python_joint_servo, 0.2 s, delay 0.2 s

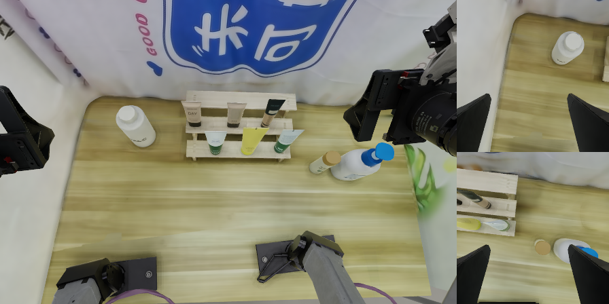R joints -30 63 85 -66 -22 -20, 244 -306 325, 77 0 -63, 1 -100 1, 87. L joints 7 58 83 -63 4 4, 245 254 333, 79 4 -61, 4 -100 -1, 85. Camera 85 -20 663, 31 -9 -95, -11 -99 6
right.servo_j([-0.515, 1.095, 1.490, -1.151, -0.389, -0.354])
right.gripper.move(0.087)
left.servo_j([0.124, 1.008, 1.451, -1.100, 0.064, 0.067])
left.gripper.move(0.085)

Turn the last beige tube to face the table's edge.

left.servo_j([0.130, 1.024, 1.422, -1.084, 0.101, 0.084])
left.gripper.move(0.086)
